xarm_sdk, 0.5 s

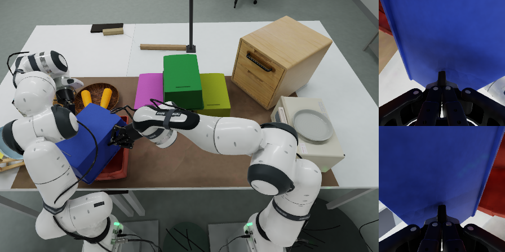R 290 313 242, -16 86 -48, -41 -50 -77, 0. L 396 511 238, -86 -29 -41, -17 -60 78, 0. Camera -192 -17 1078, 56 -1 -83, -2 -100 0
right.set_servo_cartesian([290.0, 313.4, 241.9, -121.9, 25.3, -4.7])
right.set_gripper_position(2)
left.set_servo_cartesian([396.4, 510.8, 237.5, 117.6, 28.0, -57.5])
left.set_gripper_position(0)

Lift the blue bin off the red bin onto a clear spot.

right.set_servo_cartesian([296.2, 274.8, 334.7, -123.0, 8.0, 0.9])
right.set_gripper_position(0)
left.set_servo_cartesian([360.3, 434.1, 330.4, 119.0, 11.2, -54.3])
